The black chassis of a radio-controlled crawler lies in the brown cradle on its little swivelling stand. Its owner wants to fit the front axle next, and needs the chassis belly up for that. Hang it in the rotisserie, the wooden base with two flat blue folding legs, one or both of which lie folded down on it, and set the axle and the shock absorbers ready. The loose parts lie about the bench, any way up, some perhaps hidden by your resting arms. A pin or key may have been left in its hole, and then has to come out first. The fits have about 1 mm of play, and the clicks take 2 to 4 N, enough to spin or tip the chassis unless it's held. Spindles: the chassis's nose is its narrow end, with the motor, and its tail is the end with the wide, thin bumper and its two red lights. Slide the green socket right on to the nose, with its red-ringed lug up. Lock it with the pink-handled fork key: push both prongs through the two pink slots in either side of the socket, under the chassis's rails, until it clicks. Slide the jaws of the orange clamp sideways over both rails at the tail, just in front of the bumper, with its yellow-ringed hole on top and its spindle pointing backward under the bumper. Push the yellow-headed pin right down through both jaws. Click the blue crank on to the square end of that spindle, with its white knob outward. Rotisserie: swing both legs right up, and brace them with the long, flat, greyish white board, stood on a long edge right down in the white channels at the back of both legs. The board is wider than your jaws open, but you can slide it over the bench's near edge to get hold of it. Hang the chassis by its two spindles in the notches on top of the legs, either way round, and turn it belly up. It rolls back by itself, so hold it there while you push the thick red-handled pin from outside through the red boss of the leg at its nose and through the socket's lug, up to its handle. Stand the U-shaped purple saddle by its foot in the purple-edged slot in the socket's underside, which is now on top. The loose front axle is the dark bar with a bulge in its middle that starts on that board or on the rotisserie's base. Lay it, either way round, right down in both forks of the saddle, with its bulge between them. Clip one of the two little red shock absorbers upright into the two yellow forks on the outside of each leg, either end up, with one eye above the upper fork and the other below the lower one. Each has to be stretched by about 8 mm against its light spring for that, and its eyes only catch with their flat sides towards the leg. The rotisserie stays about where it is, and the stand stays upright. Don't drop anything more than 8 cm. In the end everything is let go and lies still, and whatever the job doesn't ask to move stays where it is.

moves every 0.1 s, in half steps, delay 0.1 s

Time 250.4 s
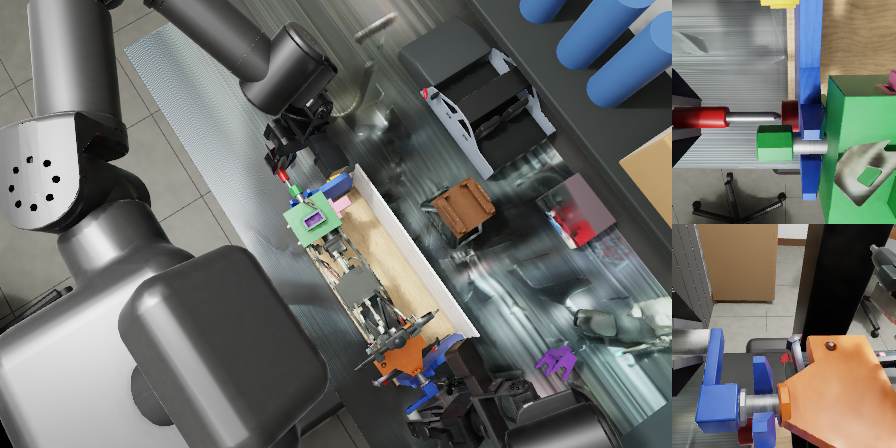C579 R539720205435573479562567542019e569614164 L474730324466589469426455451016e432627358

L506500492
L506500492
L507500490
L507500490
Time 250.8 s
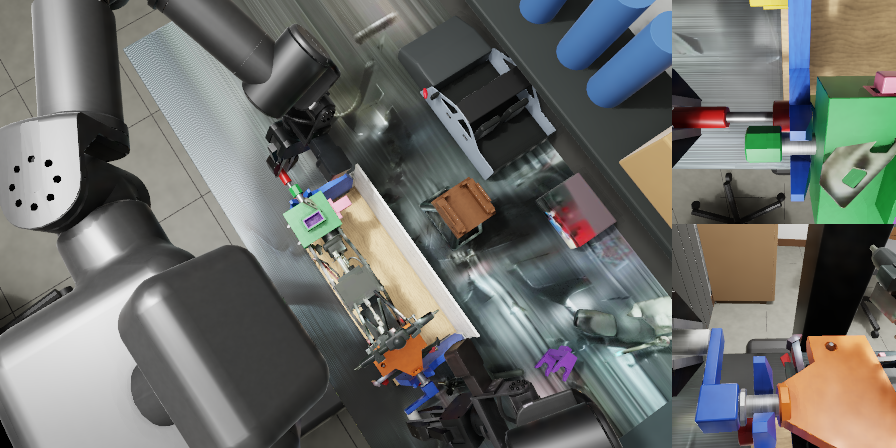C579 R539720204435573479562567541019e569614164 L475730323466589469426455450016e434628358

L504500491
L504500491
L505500489
L505500489
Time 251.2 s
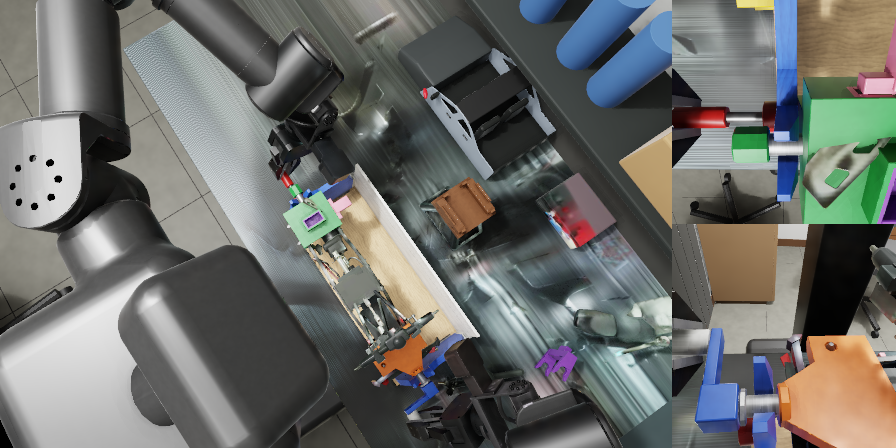C579 R539720204435573479562567541019e569614164 L476730321466589469426455450016e435628358

L504500491
L502500494
L501500496
hold
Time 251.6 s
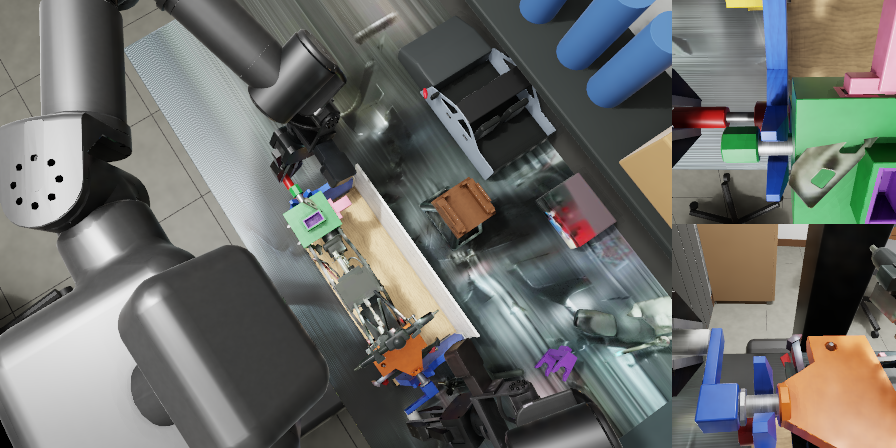C579 R539720204435573479562567541019e569614164 L477730320466589470426455451016e437628358

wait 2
L501500496
L502500494
L503500492
L503500492
L503500492
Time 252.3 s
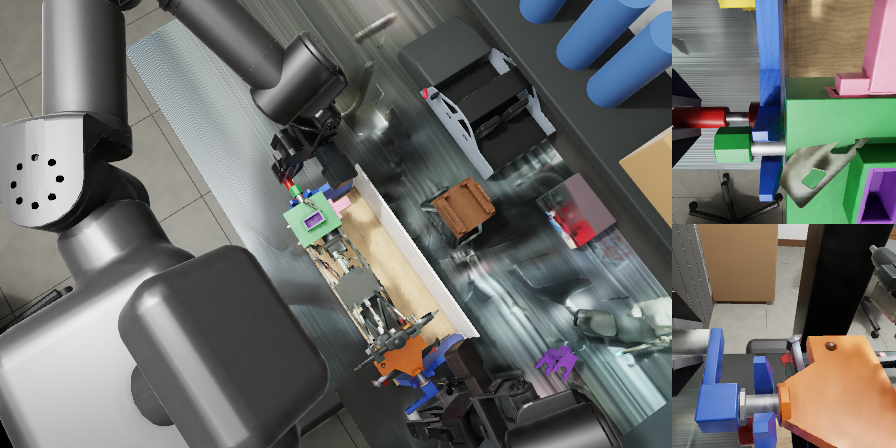C579 R539720204435573479562567541019e569614164 L477730319466589470426455451016e438628358

L504500491
L504500491
L504500491
L504500491
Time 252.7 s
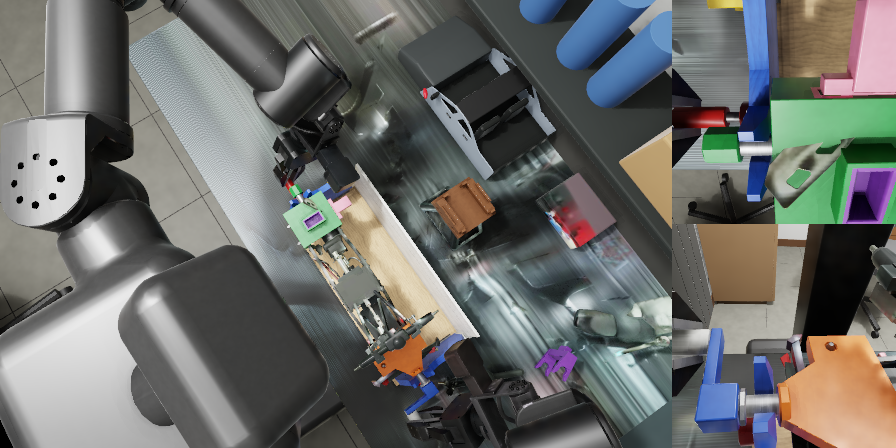C579 R539720204435573479562567541019e569614164 L478730318466589470426455450016e439628358

L504500491
L504500491
L504500491
L504500491
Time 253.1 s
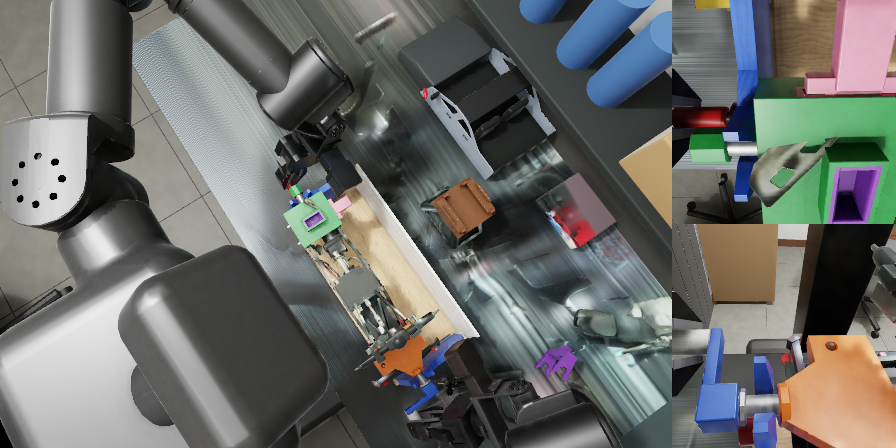C579 R539720204435573479562567541019e569614164 L479730316466589470426455451016e441629357

L504500491
L504500491
L503502492
L502502494
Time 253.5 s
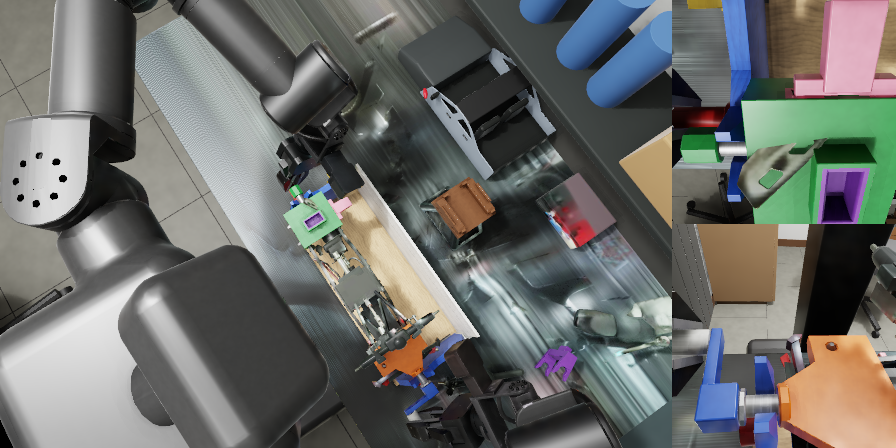C579 R539721204435573479562567541019e569614164 L480730315466589470426455450016e442629357

L501502496
L501502496
L501502496
L501502496
L501502496
L501502496
L501502496
L501502496
L501502496
L501502496
L501502496
L499502497
L498502499
R502500501500500500524 L498502499498502499521
R502500501500500500524 L498502499498500499521
R503502499500500500519 L500500500500500500517
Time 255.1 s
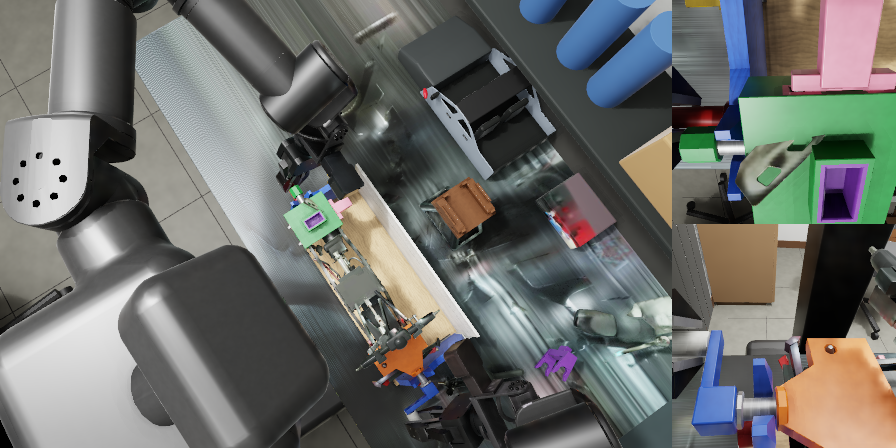C579 R539720204435573479561567541022e569614164 L480730315466589469425455451019e442629357

R507502500501500498505 L502500501500500500505
R509504501
R510504500
R510504500
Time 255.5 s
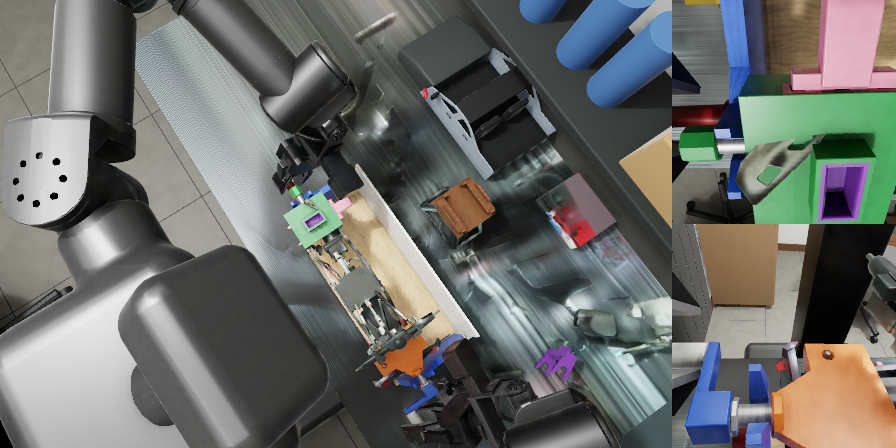C579 R538720204434572479560568542041e569614164 L480730315466589469426455451036e442629357

R521490505 L507484507
R533476508 L513466513
R549466514497504493500 L523458520497502493500
R555464515496506492500 L526458522494504491500
R548474518492512487519 L529464522483510486522
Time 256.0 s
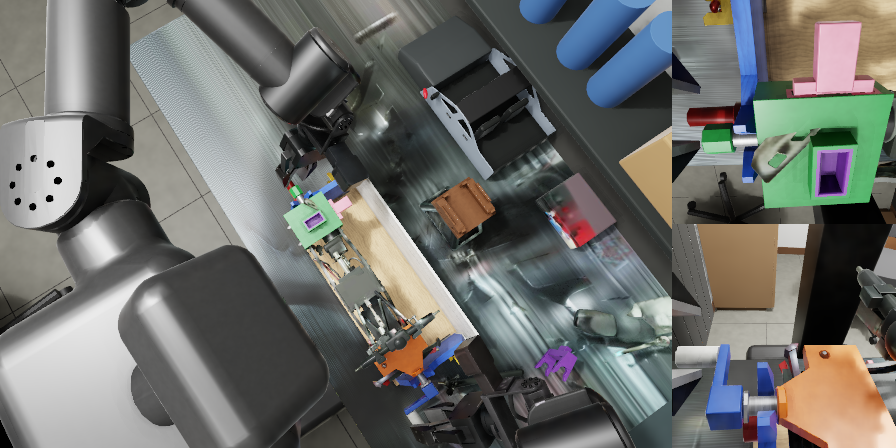C579 R541716205433571478560569541041e569612164 L482725317467589468425455453036e440626358

R538486516487520484519 L532472524476514479522
R534492518482526480512 L533474530471514475537
R535494519477530477500 L533474530469514474526
R535492519475530476500 L536474532469514474537
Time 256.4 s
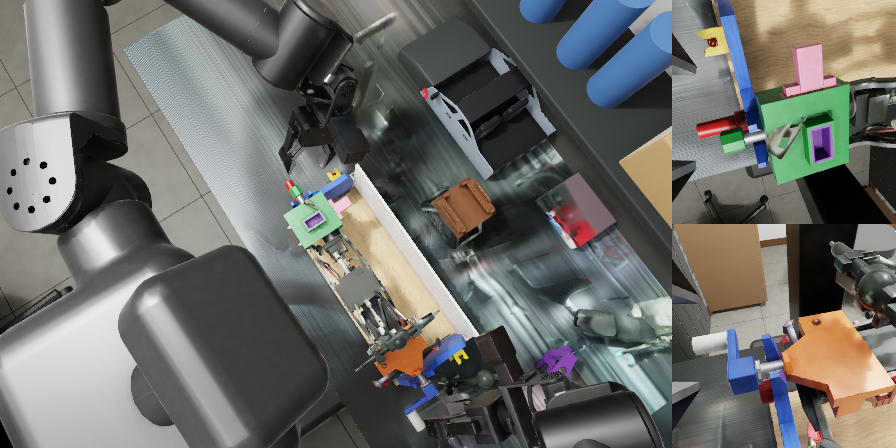C579 R548711209437575480572566521059e569608168 L489717321476585453413460472071e432626358

R535494519474530478500 L535474531469516474525
R535494519476530479500 L535474531469516474520e501528498
R535494519477530477500 L533476530469516474508e513532499
R536494518475532476500 L538476523470514473500
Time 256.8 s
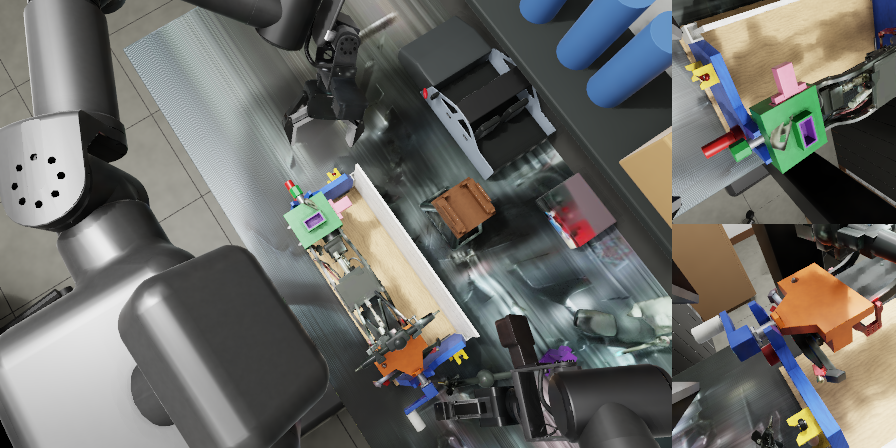C579 R552710213444580479582556492059e571606177 L497711326484576437404474493105e431629357

R536494518474532478500 L539474517473514472500
R542498516477532477500e497474554 L542474502481510468500
R548500515481532475500e493466553 L545476487489506466500
R568510510488532468500 L548474465499498463500
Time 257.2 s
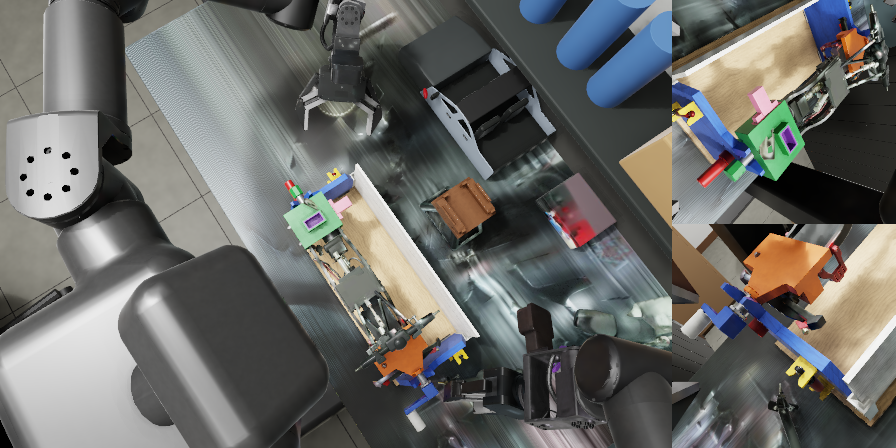C579 R557709217450584478584540463059e571604186 L505705327494566425400496505107e434633357

R579518508495530465500 L551472450506492458500
R589528505505526465500 L544470438513490460500
R596534505513522463500 L545470434517486461500
R599536500518520464500 L543468430517486461500e451502493
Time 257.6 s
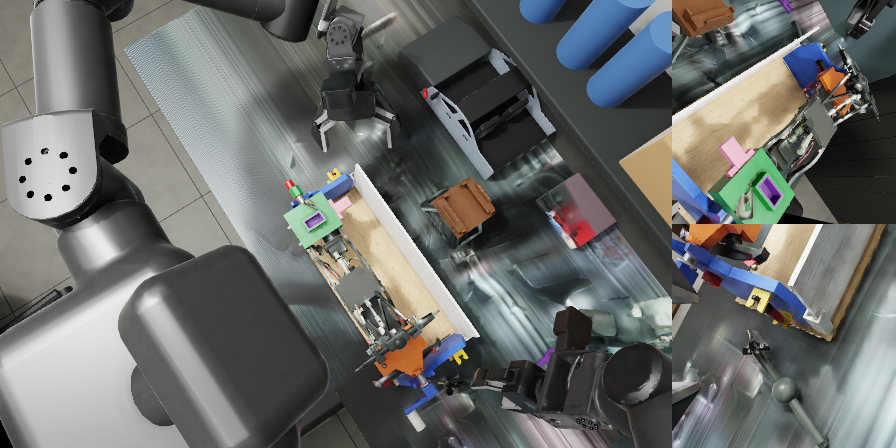C579 R572714220468594487582521447059e570601186 L516700317518569430403525499107e429632357

R599536497520516463500 L543468430517486461500e458506494
R600532495523512462500 L542470427515486460500
R601530494525508464500 L541472426517486461500
R592524492521506469500 L541472426517486461500
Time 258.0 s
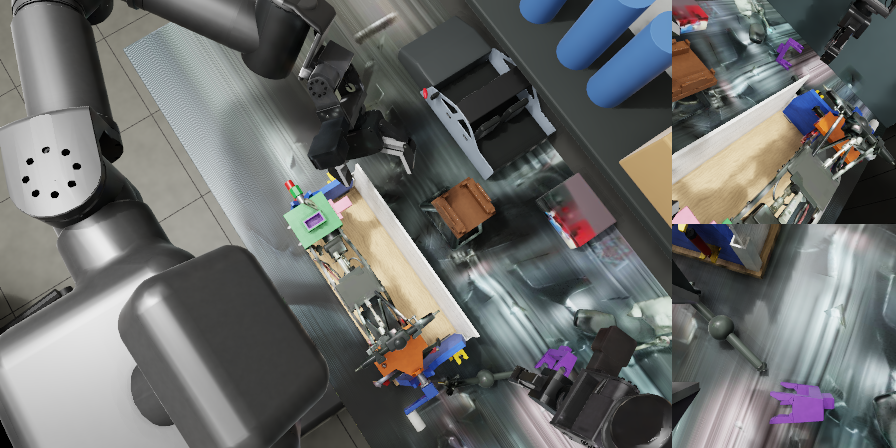C579 R593722221494600505580508441059e570605174 L526695303547568444415553493107e423632356

R577522490517504475500 L539472425517488461500
R557516491511504481500 L538474422516488462500
R543512490507504486500 L538474419516488462500
R527504492503502492500 L533478426515490467500e566546499
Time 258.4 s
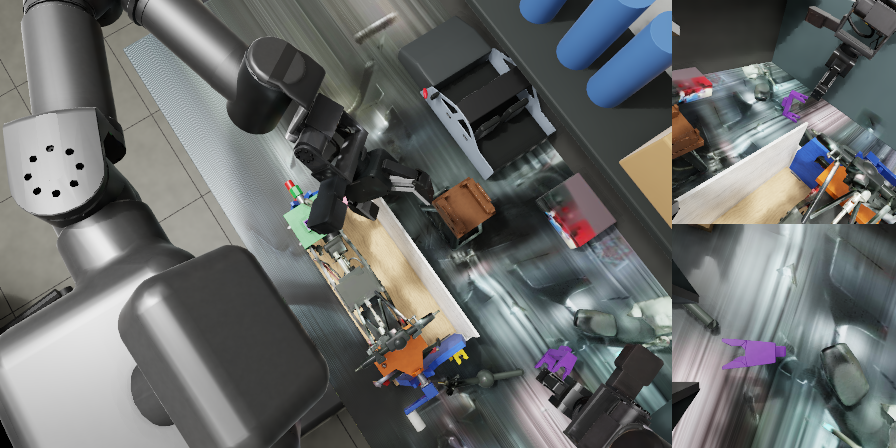C579 R605726221509598517580503440059e569609166 L535689291569559458433574493107e426633356

R513500492 L527480431512490472500e575558493
R509498494 L522486447506492477500
R509498494 L512490457504496483500
R509498494 L505498482502498494500
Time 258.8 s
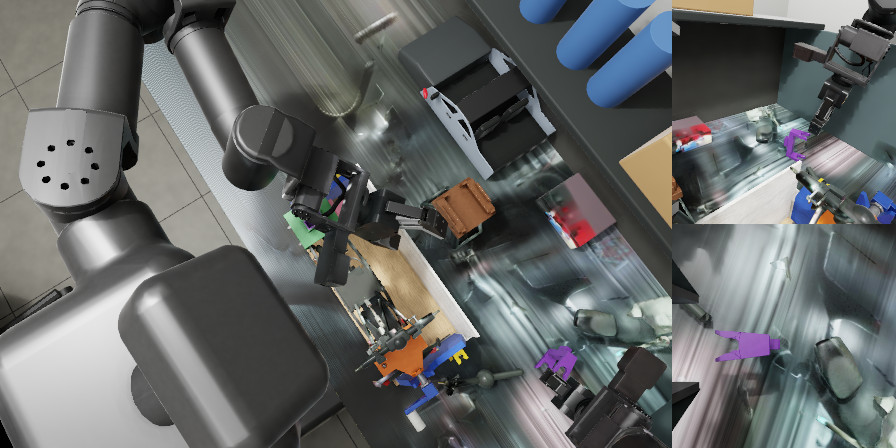C579 R607727220512598518580502440059e569610165 L543684278585544470453588497107e440643355

R509498494 L500502490
R509498494
R509498494
R506498495
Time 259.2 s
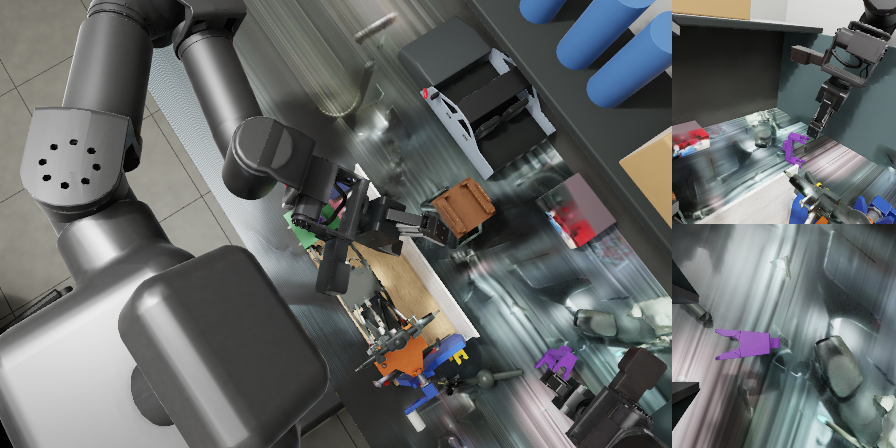C579 R608727220512598518580502439059e569610165 L543685277585543470454589497107e443644355

R505500496
hold
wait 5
R502514504
R504528508501498498500
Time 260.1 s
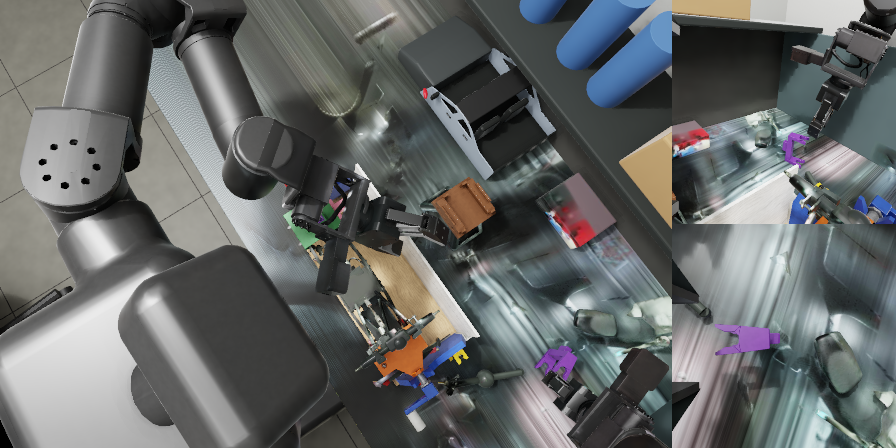C579 R608727220513598518579501439059e569610165 L543685277585543470454589497107e443644355

R503538509
R503542509
R504542512
R502538511
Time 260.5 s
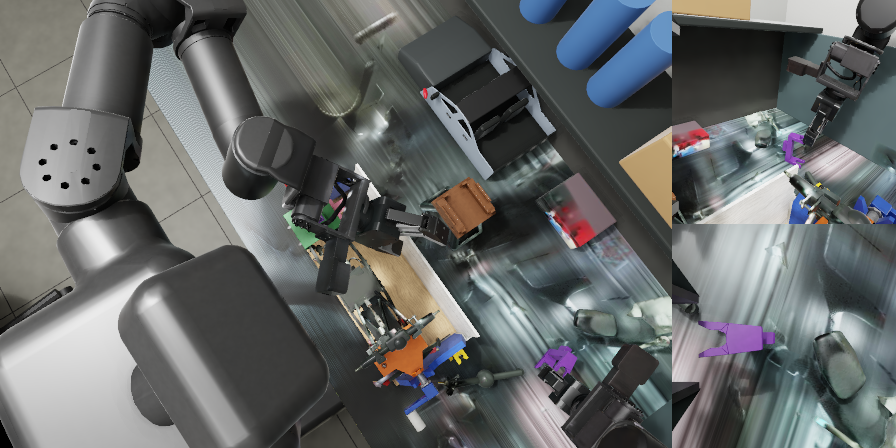C579 R610734221513597518580500440059e571614169 L543685277585543470454589497107e443644355

R500522507500498500460
R499508502500498500460
R501500503500498500460
R501498503500500500471
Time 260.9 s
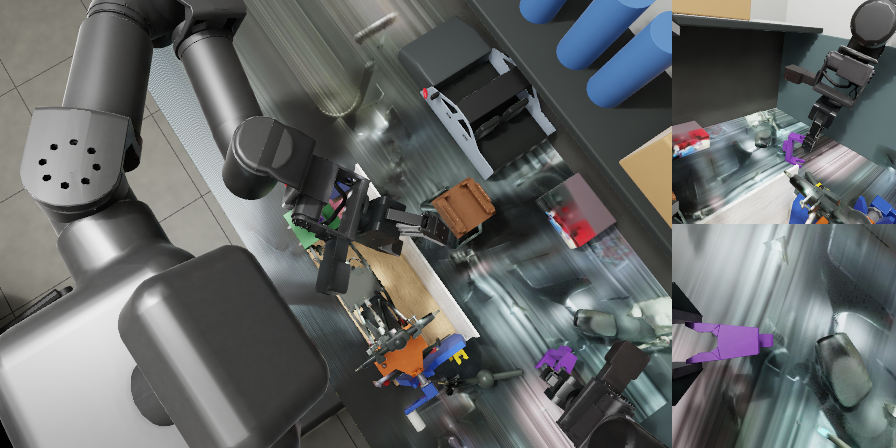C579 R610738222513597519580501440029e572617172 L543685277585543470454589497107e443644355

R501498503500500500471
R501498503500500500471
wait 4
R501480503
R501462503
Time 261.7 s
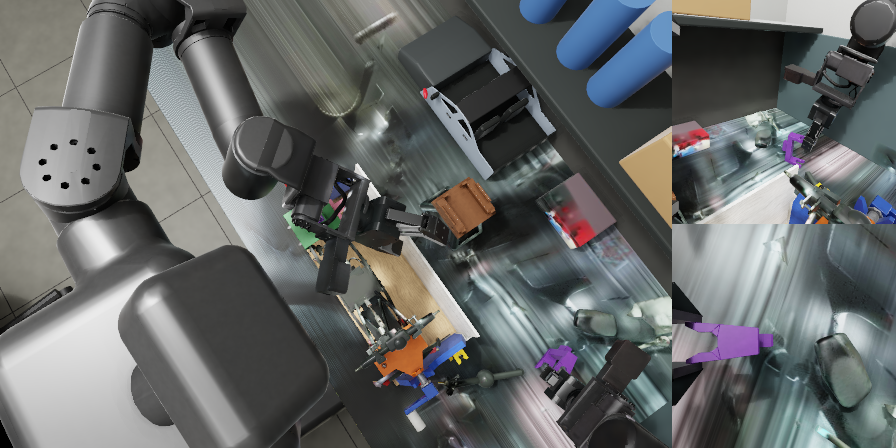C579 R610738222513597518580501440029e572616172 L543685277585543470454589497107e443644355

R496442507502500501490
R489432509501500503490
R475424526500498507490
R460422538500498510490
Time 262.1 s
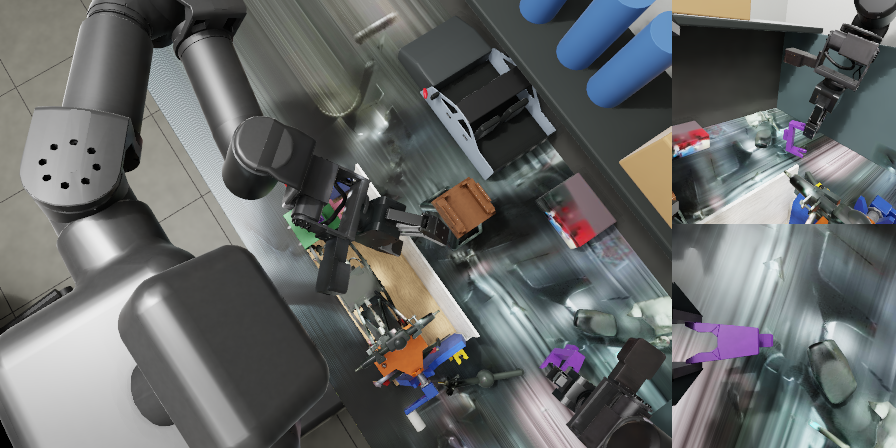C579 R609728223511598518580502440029e570611169 L543685277585543470454589497107e443644355

R454420546502496511490
R453420548501496513490
R452420550499496512490
R452420550500496510490
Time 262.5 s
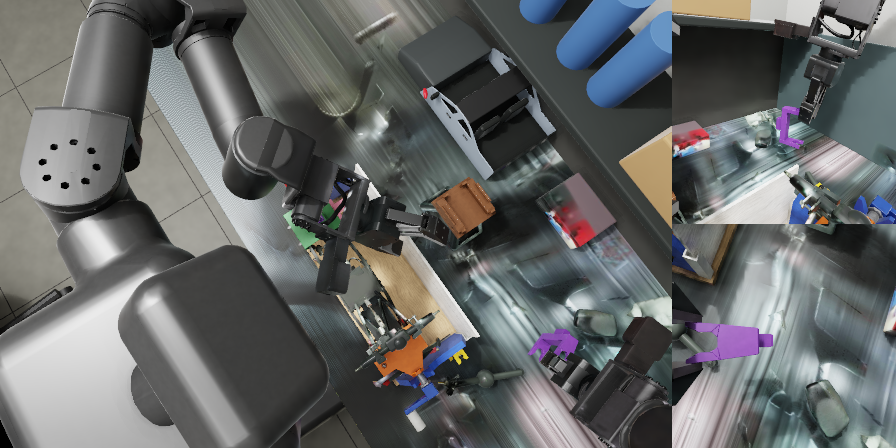C579 R597711232500598518580510441029e568601171 L543685277585543470454589497107e443644355

R447426549501496513490
R446432548501496513490
R440438549499496512490
R435442550500496514490
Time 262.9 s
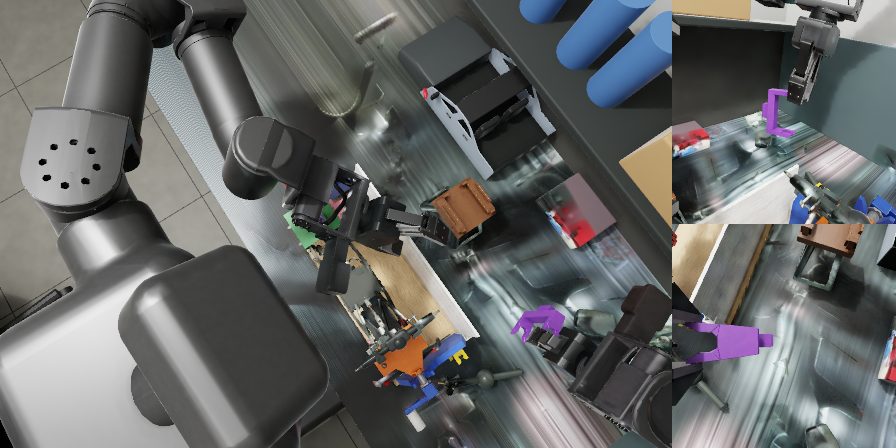C579 R587698241491598518580518443030e566594175 L543685277585543470454589497107e443644355

R429450551500496514490
R429458551500496514490
R422466551499494516490
R419472551499496516490
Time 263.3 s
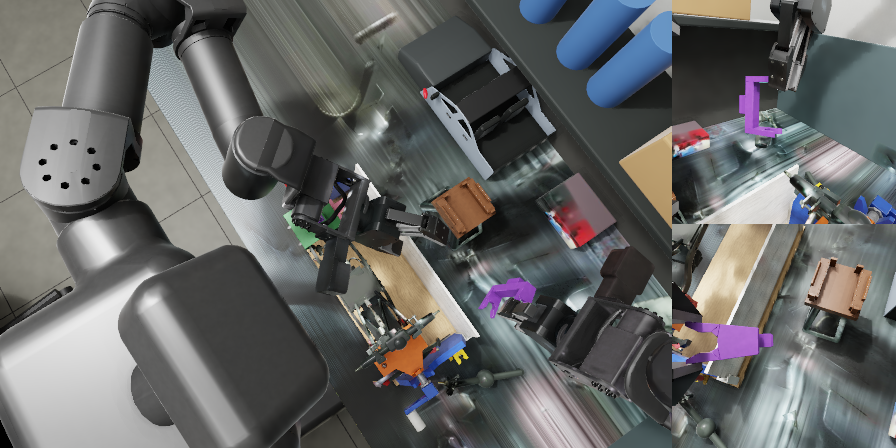C579 R570686253478596518578528444030e564587183 L543685277585543470454589497107e443644355

R423476549498496513490
R425478546499496512490e481472553
R442482536500496510490e482476544
R460488524498498506490
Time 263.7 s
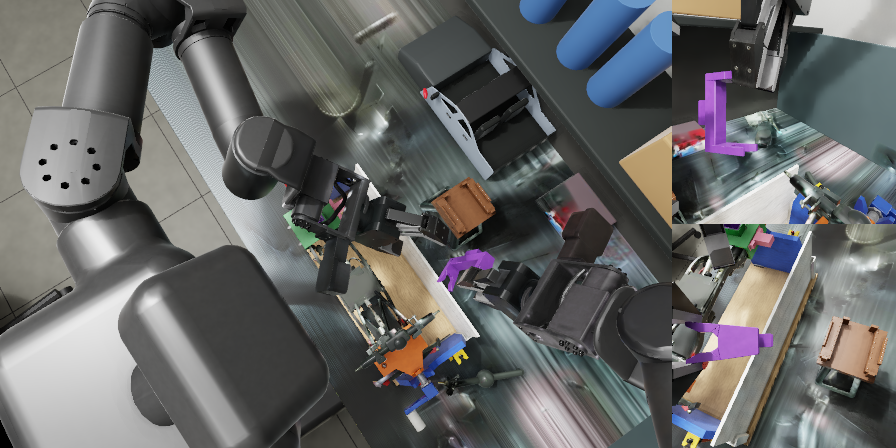C579 R554681263467593517576537446030e562583192 L543685277585543470454589497107e443644355

R480496511
R498500503
hold
hold
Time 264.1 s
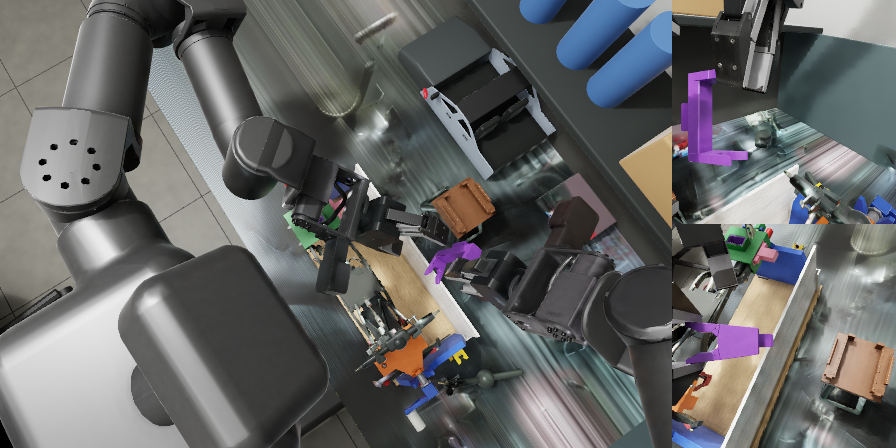C579 R551680266465592516575538446030e560581196 L543685277585543470454589497107e444645355

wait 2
L512506496
L524512492
L532514488
L537516489
L538518490
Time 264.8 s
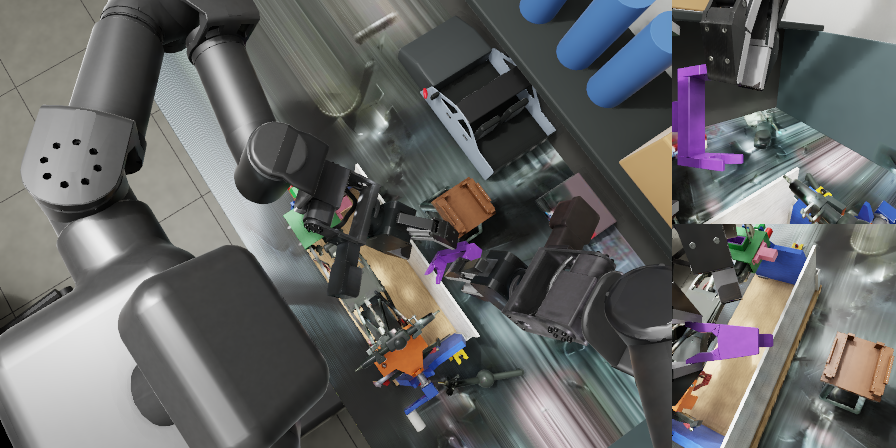C579 R551680266465592516575538446030e560581196 L548687275585543470454589497107e449646354

L538518487
L533516486
L532514488
L519508494500500500460
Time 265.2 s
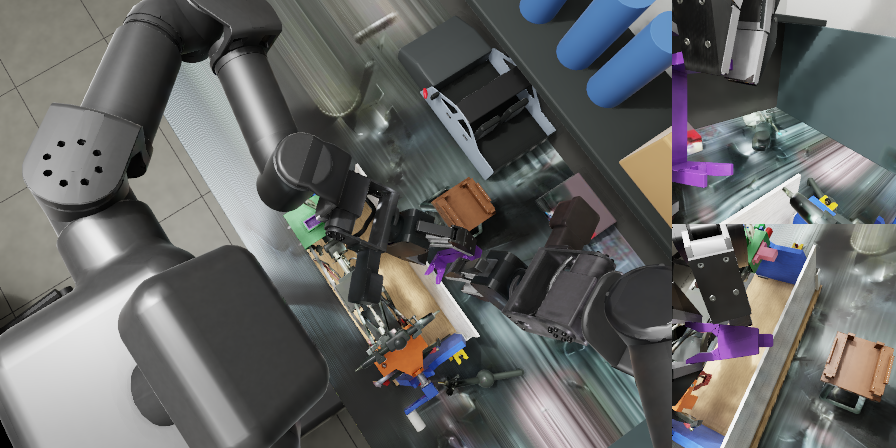C579 R551680266465592516575538446030e560581196 L555690274585543471454589497107e455649352

L505502496500500500460
L499500497500500500460
L499498497500500500460
L499498497500500500460
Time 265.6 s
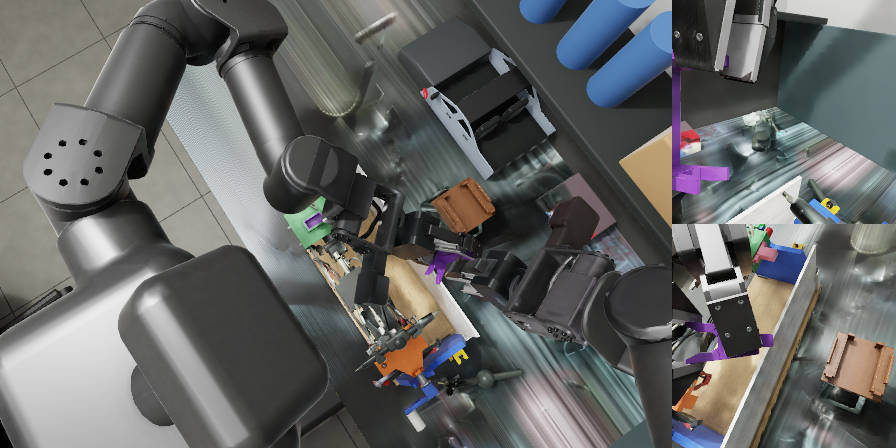C579 R551680266465592516575538446030e560581196 L557691273585543471454589497085e457649351

L499498497500502500460
L502498497
L501498498
hold
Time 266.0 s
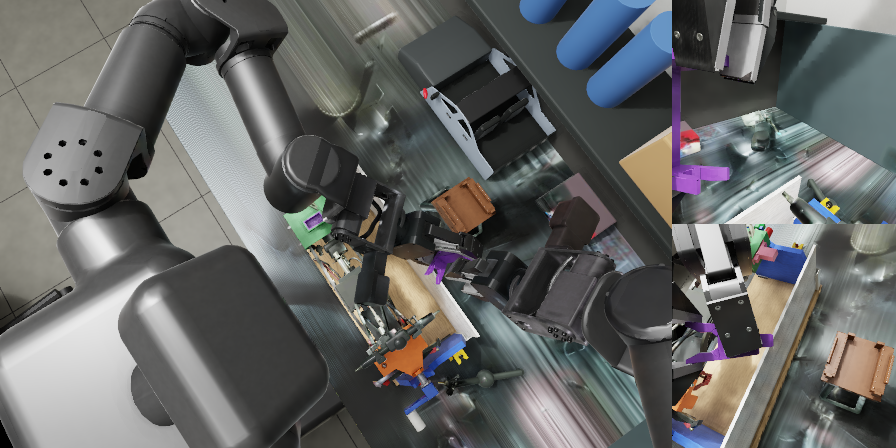C579 R551680266465592516575538446030e560581196 L557691273585543470454589497085e457649351

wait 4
R498500499500500500517
R498500499500500500517
R500498500500500500515
R502498501500500500505
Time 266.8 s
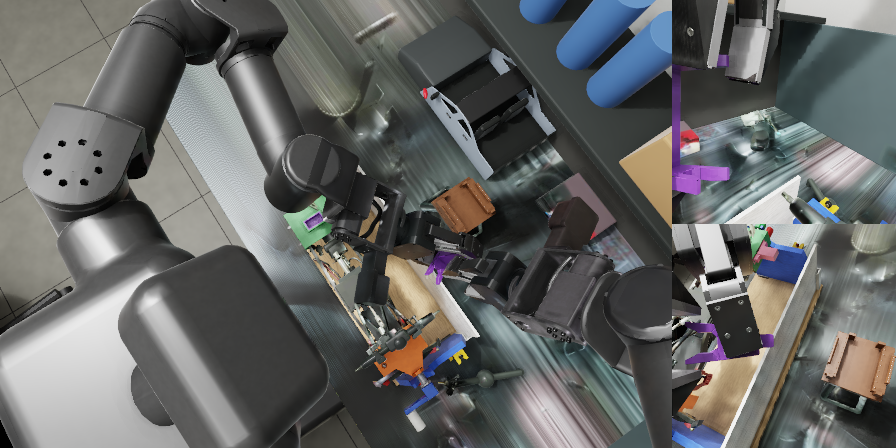C579 R551680265465592516575538446041e560581196 L557691273585543470454589497085e457649351

hold
hold
hold
R505484496
R511468495
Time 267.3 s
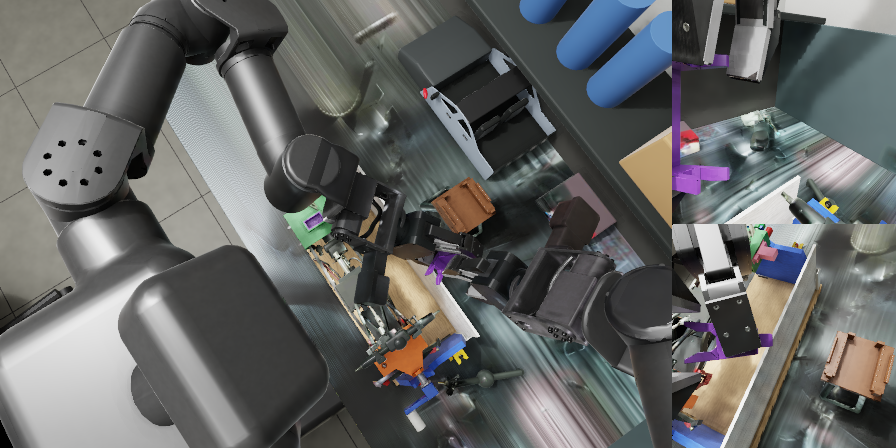C579 R551680265465592516575538446046e560581196 L557691273585543470454589497085e457649351

R520462492
R526466486
R530492474497506498514e488484492 L491502503494502505490
R530516467495508497514e491486496 L483504508489504509490
